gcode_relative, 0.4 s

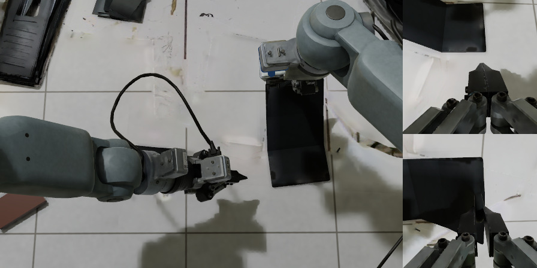R 517 -138 129, 15 1 -99, 98 16 15, 9. L 334 -49 71, 14 -76 -64, -98 -17 0, 0. Camera 102 18 1187, 27 2 -96, 6 -100 0

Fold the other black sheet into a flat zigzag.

T1 G91 G1 X-39.9 Y-6.8 Z22.8 A0.5 B-0.9 C-0.2 S0.0
T2 G91 G1 X-0.8 Y0.2 Z-0.1
